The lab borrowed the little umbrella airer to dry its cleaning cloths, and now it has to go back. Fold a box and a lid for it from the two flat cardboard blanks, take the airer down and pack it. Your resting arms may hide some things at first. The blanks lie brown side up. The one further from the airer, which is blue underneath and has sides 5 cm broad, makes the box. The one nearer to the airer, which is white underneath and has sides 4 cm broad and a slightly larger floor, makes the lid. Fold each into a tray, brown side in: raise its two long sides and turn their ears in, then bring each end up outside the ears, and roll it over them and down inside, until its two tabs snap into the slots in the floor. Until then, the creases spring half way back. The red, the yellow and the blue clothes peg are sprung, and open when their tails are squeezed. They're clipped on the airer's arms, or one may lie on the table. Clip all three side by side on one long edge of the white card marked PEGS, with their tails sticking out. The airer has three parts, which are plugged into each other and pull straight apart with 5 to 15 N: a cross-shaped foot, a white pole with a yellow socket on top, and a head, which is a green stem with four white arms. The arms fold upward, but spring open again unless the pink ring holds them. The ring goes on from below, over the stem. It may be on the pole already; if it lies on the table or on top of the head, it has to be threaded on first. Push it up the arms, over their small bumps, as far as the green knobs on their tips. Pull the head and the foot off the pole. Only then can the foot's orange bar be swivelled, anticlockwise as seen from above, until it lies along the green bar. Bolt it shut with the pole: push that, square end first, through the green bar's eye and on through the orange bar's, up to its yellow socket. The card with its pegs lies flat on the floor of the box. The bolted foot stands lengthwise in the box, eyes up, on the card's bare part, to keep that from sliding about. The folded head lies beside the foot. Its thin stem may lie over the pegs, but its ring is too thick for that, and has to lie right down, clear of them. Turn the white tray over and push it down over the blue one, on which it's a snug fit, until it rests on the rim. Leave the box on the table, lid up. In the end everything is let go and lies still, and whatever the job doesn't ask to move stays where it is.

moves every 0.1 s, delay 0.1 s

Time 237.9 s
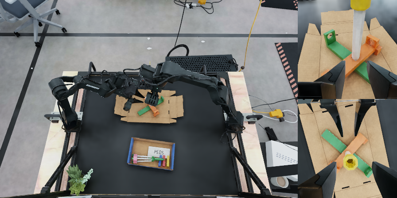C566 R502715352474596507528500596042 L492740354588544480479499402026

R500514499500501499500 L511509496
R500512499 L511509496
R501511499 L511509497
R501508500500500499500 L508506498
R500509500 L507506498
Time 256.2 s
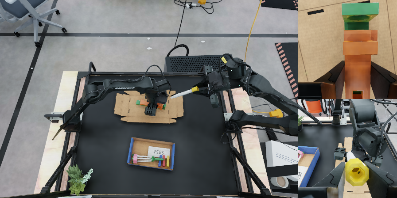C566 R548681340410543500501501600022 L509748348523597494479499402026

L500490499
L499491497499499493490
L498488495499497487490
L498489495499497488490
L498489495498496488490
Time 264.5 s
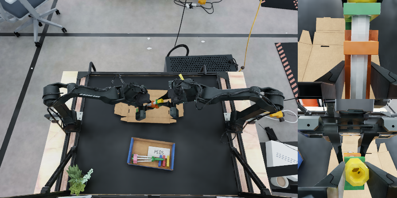C566 R511714340411545502502499600022 L505729339579562499499500400026

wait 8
R500500500499501501514
R500500500499501501512
R499500500500500500510
hold
L499502500
L499502500
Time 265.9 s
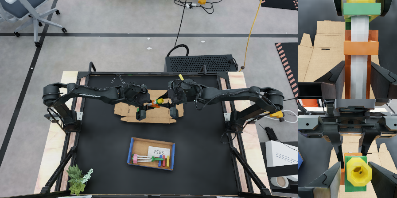C566 R511714340410544502502499600032 L506728339580560499499500400026

R505497500
R510493500
R512491500
R512491500
R511491500
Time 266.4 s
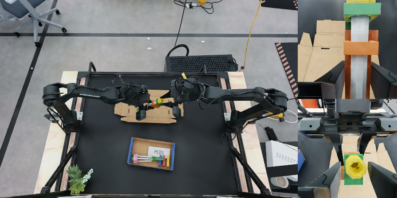C566 R514711340410544503503499600032 L506728339580561499499500400026

R510499501500500499516 L500500496500500503490
R509507503500500498516 L500500492500501505490
R509512503500500498510 L501500490500501505490
R509512504 L500501491500501506490
R509512504500500498500 L501500491500501506490
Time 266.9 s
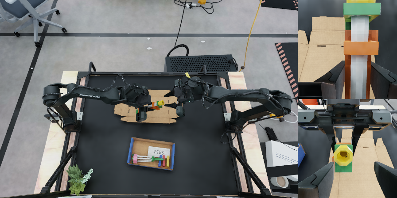C566 R519713341411546502502500600048 L505728336576565498498500400026

R508511503 L501500491501501505490
R509511503500501498500 L501500490501500505490
R506508503 L501499494500500504490
R506509503500500498516 L500500494500500504490
R508510503500500498516 L500501492500501505490
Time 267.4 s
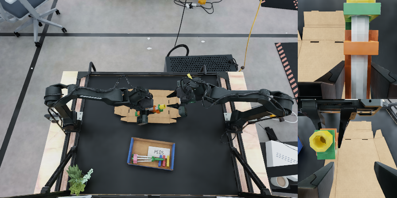C566 R523718342413549503503500600051 L506728332569572498497501400026

R509512503500500498510 L501500490500501505490
R509512503500500498500 L500501491500501506490
R508511503500500498500 L500501492501501506490
R509511503500500498500 L501500491501501505490
R509512503500500497500 L501500491500501505490
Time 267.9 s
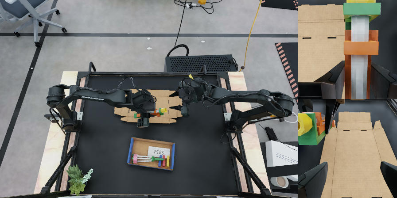C566 R528724344414552503503500600064 L506729328562578497495501400026

R506508502 L500500494500500504490
R506508503500500499516 L500501493500500504490
R508511503500501498516 L501501492501501505490
R509512504500501498509 L501501491501501506490
R508511503500500498500 L500501491500501506490
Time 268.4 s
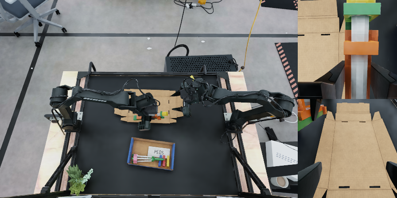C566 R531729345416555503504500600078 L506729324556583497493501400026

R509512504 L500501491500501505490
R509512503500500498500 L501500491500501505490
R509512504500500497500 L501500491501501505490
R506508502 L500500493501500504490
R502504501 L500502491501500504490
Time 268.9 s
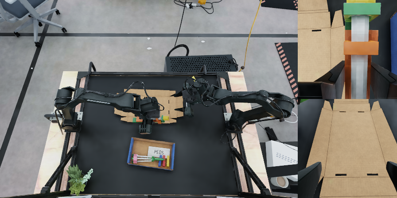C566 R536734347418557503504500600078 L506729319548588496491501400026

L501503488500500504490
L501503486500501504490
L501502485500501503490
L501502485500500503490
L501502486500500504490
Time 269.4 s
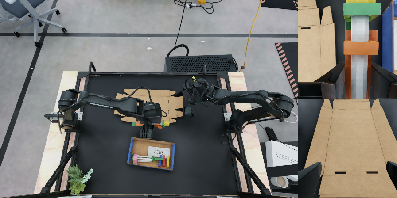C566 R536735347418558503504500600078 L506731313543590496490501401026

L501502486500501504490
L501502490
L501502489501500502490
L501503488501500503490
L501503486500500503490
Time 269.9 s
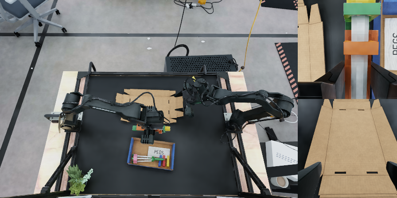C566 R536735347418558503504500600078 L507732306537593497489501401026

L500504486500501504490
L501504486500501503490
L501503485500500503490
L501503486500500503490
L501503487501500503490
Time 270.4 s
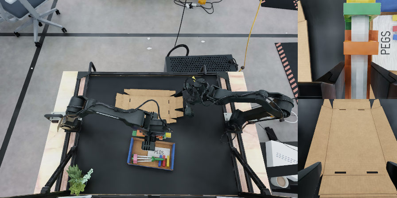C566 R536735347418558503504500600078 L507734299532595496488500401026

L501504487501501503490
L501506486500500503490
L501506486500500503490
L500506487500501504490
L500505486500501504490
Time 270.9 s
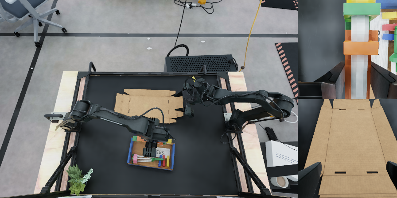C566 R536735347418558503504500600078 L507737292526596497488500401026

L501506486500500503490
L501506487500500503490
L501505488500501503490
L500509492
L501512496
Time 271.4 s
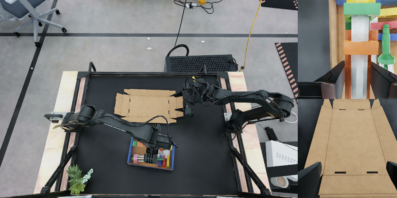C566 R536735347418558503504500600078 L507739286521598497486500401026

L500516498
L500515499
L500515498
L500515498
L500515497
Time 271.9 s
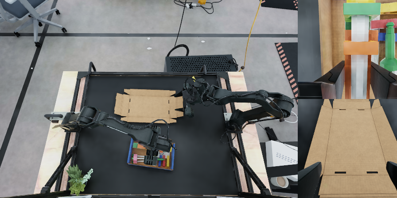C566 R536735347418558503504500600078 L507746285521598497486500401026

L500514498
L500514499
L500515500
L500511500
L500505500
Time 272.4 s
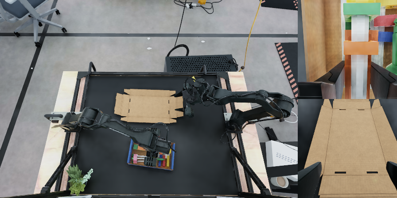C566 R536735347418558503504500600078 L507754284521598497486500401026

hold
L500500500500500500514
L500500500500500500512
L500500500500500500511
hold
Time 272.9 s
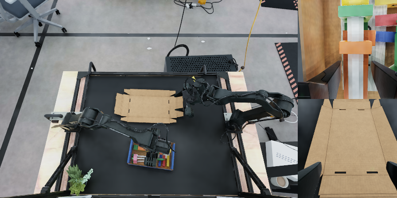C566 R536735347418558503504500600078 L507754284521598497486500401036

hold
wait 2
L500494500
L500488500
L500485500
L500485500
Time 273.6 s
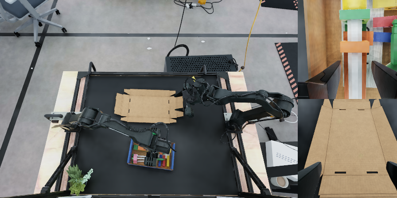C566 R536735347418558503504500600078 L507752284521598497486500401037

L500490500
L499492500
L499491500
L500489501
L500490500
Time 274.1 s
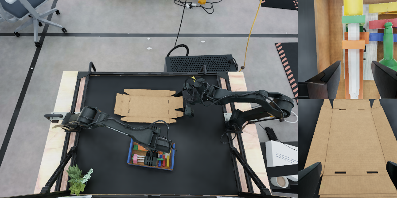C566 R536735347418558503504500600078 L507746284521598497486500401037

L500492500
L500492500
L500493500
L499495500500500500515
L500495500500500500515
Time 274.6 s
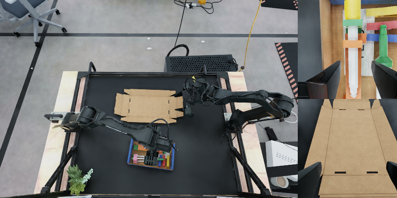C566 R536735347418558503504500600078 L508742284521598497486500401040

L500495500500500500509
L500495500
L499496500501500500514
L500495500500500500514
L500496500500500500509
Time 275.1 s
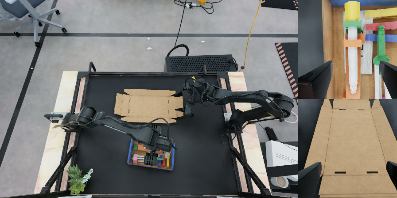C566 R536735347418558503504500600078 L508740284521598497486500401057

L500495500
L500497500
L500497500500500500514
L500496500500500500514
L500495500500500500509
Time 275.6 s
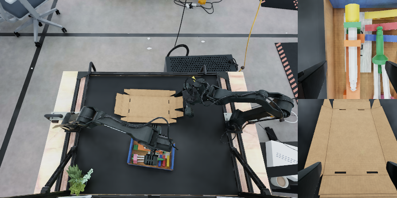C566 R536735347418558503504500600078 L508737284521598497486500401075

L499495500
L500496500
hold
hold
hold
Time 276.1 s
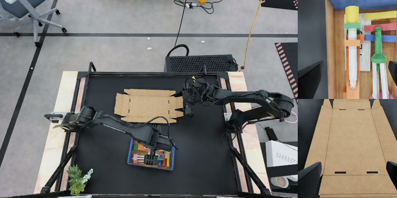C566 R536735347418558503504500600078 L508735284521598497486500401079

hold
L500501502
L500500508499499500500
L501500518497499499500
L502498527495498497500
L502497534494498496500
L500496541494498495500
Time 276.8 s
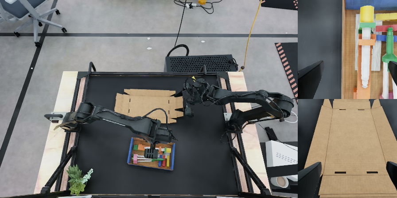C566 R536735347418558503504500600078 L508735292524597493489496401079

L496496546494498493500
L492497551493498492500
L488497554493498491500
L483497555494498489500
L478497554496497487500
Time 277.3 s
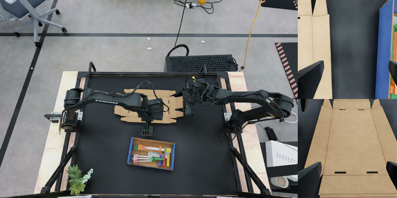C566 R536735347418558503504500600078 L505733314535592484492486401079

L473499552497497486500
L468499549498498486500
L465500545500498486500
L463500539502497485500
L461502533503497485500
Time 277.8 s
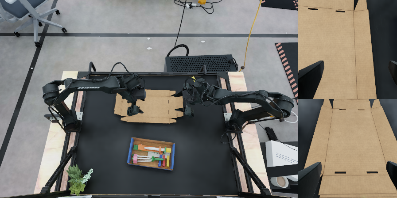C566 R536735347418558503504500600078 L489732342559579482493483402079

L461503527504498486500
L462504522505498487500
L466504516506498489500
L470503512506498490500
L474504508506499492500
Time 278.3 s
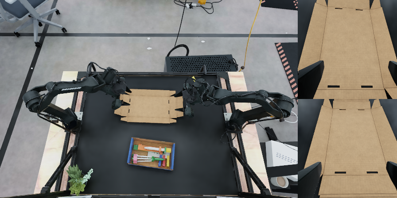C566 R536735347418558503504500600078 L471733354576565491495492400079

L479504506505499493500
L484503503504499495500
L491501502502499497500
L497500501
hold
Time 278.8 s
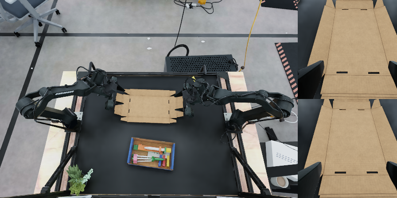C566 R536735347418558503504500600078 L463734356581558496496498400079

hold
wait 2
R495501498 L504502503
R490502496 L510503505500500501500
R486502495 L513504507
R486502494500501499500 L513503508501500502500
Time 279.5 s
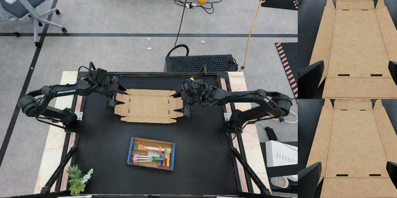C566 R534735346418558503503500600078 L466735357581558496496499400079

R486502495 L512504508
R486502495 L512504508
R487503495 L512505507499500502500
R486502495 L513503508
R486502495500500499500 L513504508500499502500
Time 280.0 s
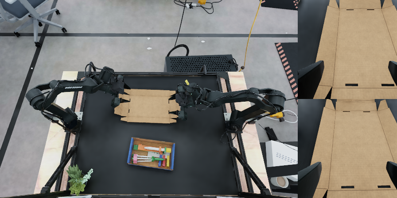C566 R527737343419559504504500600078 L472737361580560496495499400079

R486502495 L512505507
R486503494 L512504507500500501500
R486503494 L512504508500500501500
R486502495500500499500 L513503508501500502500
R486501495 L513504507
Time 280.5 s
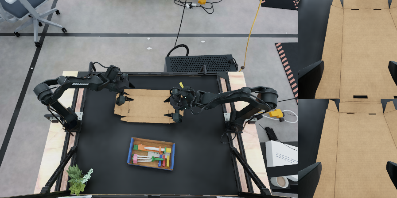C566 R520739340420560503504500600078 L478739364578562496496499400079

R486502495500500499494 L513504507
R486503494499500499494 L512505507500500502500
R486502495 L512504508
R486502495 L512505507500500502500
R487503495 L512505507
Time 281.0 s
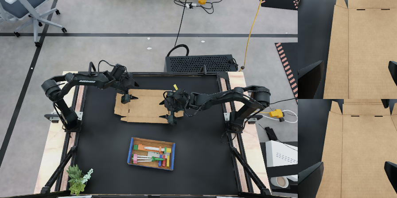C566 R514740338421561503504500600074 L483741367576565497496500400079

R486502494500500499500 L513503508500500501500
R486502494 L512504507500500502500
R486502495 L510506505
R487503495 L508508503
R486503495 L506508502
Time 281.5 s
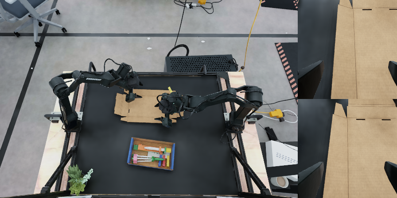C566 R507742335422563503503500600074 L489744370574567496495500400079

R486503494500500499500 L506508502
R486502494 L506508502
R486503494 L507508502
R487503495 L506508502
R488505496500500499500 L506509501
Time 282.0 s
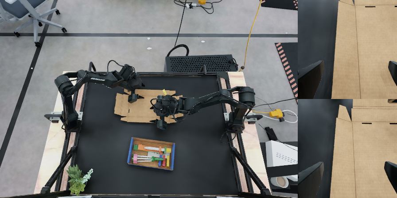C566 R500744332423563503503500600074 L492748371574567496495500400079

R489508498 L505512501
R490511498 L505513500
R490511498 L504513499
R490509498 L504512499
R493511500 L502507499
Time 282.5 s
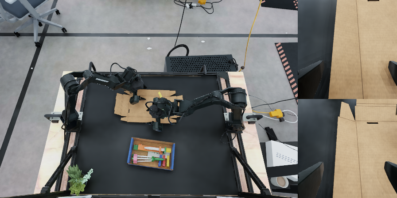C566 R496748331424564503503500600074 L494754371574567496495500400079

R494512501 L501502499
R495514501
R494513501
R496509501 L499500500
R498504502
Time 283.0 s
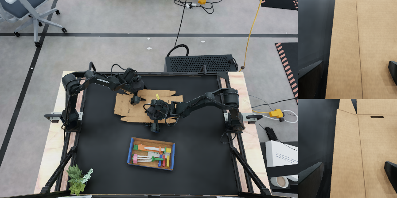C566 R493755331424564503503500600074 L495756371574567496495500400079

R499500503
R499499505 L500501496
R500500507 L500500493
R500498505500500500490 L500499493
R500496502501500500490 L500496495
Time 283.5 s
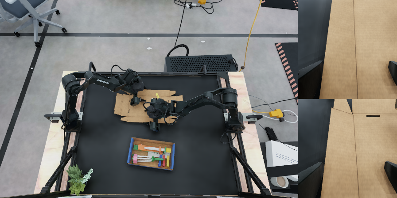C566 R492756333424564503504500600072 L495756369574567497495500400080

R500494501501500500488 L500494494
R500492504500501501493 L499494492
R499492505500501501487 L500494491
R500493505500501500490 L499495490
R500494505501501500482 L499497490
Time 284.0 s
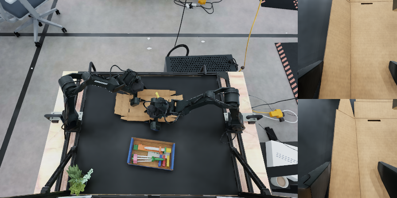C566 R492753333423564501502501600055 L495752368575566499497502400080

R500496505501501500487 L499498490
R500497504501501500491 L499499491
R501499505 L499500494
R501500504500501500487 L499501494
R500499503500500500488 L499500494
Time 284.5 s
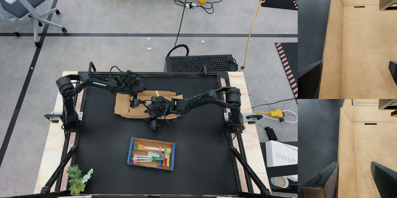C566 R492751334423564502503500600038 L495751364575566498496501400080

R500499503500500500493 L499499494
R500498503 L500499494
R501499502 L500501496
R500499503501501500489 L499501496
R500499503501501500489 L499500495
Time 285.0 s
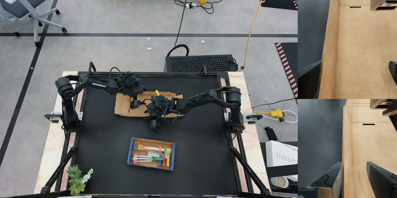C566 R492751335423564502503501600027 L495750362574567498496501400080

R500498504500501500493 L499500493
R500499504 L500500493
R500498503 L499501496
R500499502501500500493 L499501496
R500500503500500500493 L500501495
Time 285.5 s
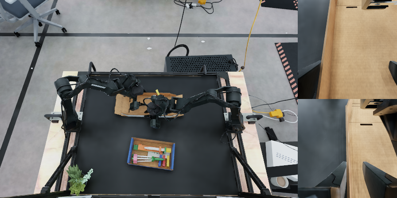C566 R492751336423564503504500600018 L494750360574567498496501400080

R500500503 L500502495
R500500502 L500501497
L499501498
L499501498
L500500498
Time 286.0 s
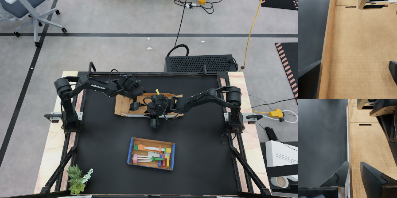C566 R492751336423564502503501600014 L494750360574567498496501400080

L500501498
L500501498
hold
hold
hold
hold
